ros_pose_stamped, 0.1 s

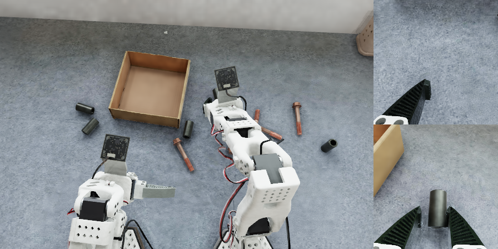R 295 -81 25, 70 10 -71, 20 -98 7, 17. L 120 98 35, 50 -4 -86, -11 -99 -1, 114. Camera -6 -1 562, 41 -1 -91, 3 -100 2
right_pose: {position: {x: 0.2946, y: -0.0812, z: 0.0248}, orientation: {x: -0.917, y: -0.108, z: -0.384, w: 0.009}}
right_gripper: {position: 0.0170}
left_pose: {position: {x: 0.1201, y: 0.0978, z: 0.0353}, orientation: {x: 0.964, y: -0.052, z: 0.261, w: 0.009}}
left_gripper: {position: 0.1138}

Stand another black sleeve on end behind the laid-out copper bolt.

right_pose: {position: {x: 0.2915, y: -0.1079, z: 0.0478}, orientation: {x: -0.895, y: -0.217, z: -0.384, w: -0.069}}
right_gripper: {position: 0.0000}
